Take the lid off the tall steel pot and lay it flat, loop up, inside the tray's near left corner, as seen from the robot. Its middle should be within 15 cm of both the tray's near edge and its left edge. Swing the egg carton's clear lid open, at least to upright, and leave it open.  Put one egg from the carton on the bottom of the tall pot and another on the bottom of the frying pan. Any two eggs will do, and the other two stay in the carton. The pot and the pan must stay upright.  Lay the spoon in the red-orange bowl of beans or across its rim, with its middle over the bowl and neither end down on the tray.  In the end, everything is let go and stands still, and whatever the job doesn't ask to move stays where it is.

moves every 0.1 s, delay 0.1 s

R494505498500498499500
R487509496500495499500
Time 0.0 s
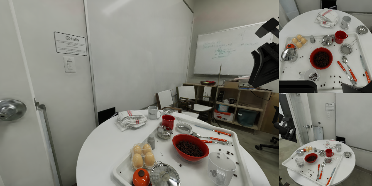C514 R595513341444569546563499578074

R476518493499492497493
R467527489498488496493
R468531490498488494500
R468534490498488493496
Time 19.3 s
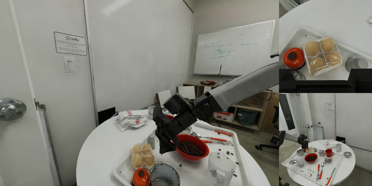C514 R520585345438576518518491598034

R504498512502501497500
R504498512502501498500
R504498512
R504498511
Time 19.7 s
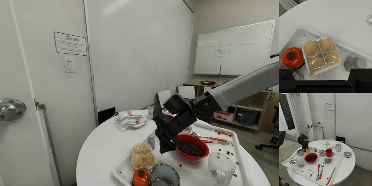C514 R521585346438576519518491598034

R503498509
R501499505
hold
R500502497
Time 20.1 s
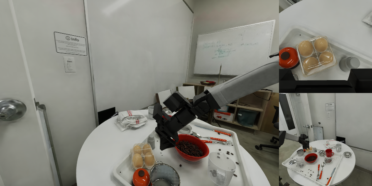C514 R522584349439577520519489598034

R500502497
R499501497
R499501497
R500501498
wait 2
R500504500500499499500
R500507501501498498500
R500514503503496497485
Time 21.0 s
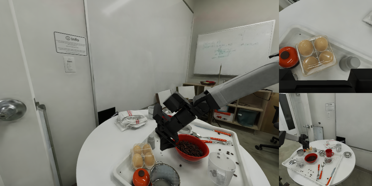C514 R522585349440577520518489598034

R500518505504494496485
R500521507506493495484
R500522508507493494500
R499517508506494495487
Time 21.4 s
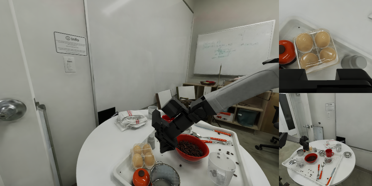C514 R522592350442579519513485598007

R499513507506495496500
R497511505504496498500
R496510504503498500500
R496506504
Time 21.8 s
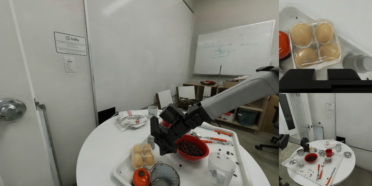C514 R523599352445581520507481598000

R495505503
R492503504
R491503504502500503500
R491501504502500503500
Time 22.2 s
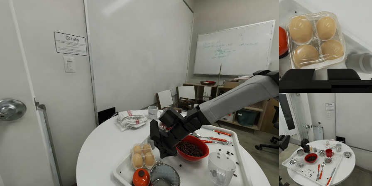C514 R523602352446582519506481598000

R490500503502500503500
R488499503502500503500
R487499503502500503500
R489500501502500503500
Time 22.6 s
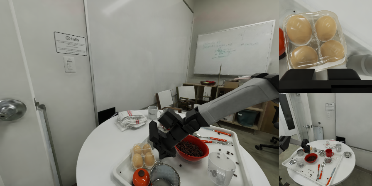C514 R522604352446582520507481598000

R492500499
R493500499
R494500499
R493500499
R494500498
R494500498
R494500498
